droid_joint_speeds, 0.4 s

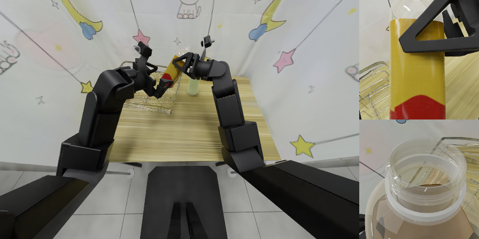R joints -27 0 15 -97 -62 -4 57, 617 26 261, 50 85 -13, 55 -43 -71, 57. L joints 21 -22 -15 117 37 -19 -57, 552 88 259, 68 -65 -33, -72 -68 -16, 88. Torso joints 80. Base. Camera 217 26 508, 50 0 -87, -1 -100 0

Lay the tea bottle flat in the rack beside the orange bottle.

[0.00, 0.00, 0.00, 0.00, 0.00, 0.00, 0.00, 0.48, 0.10, 0.13, -0.12, -0.21, -0.16, -0.01, 0.08, 0.10, 0.000, 0.000, 0.000, 0.000]
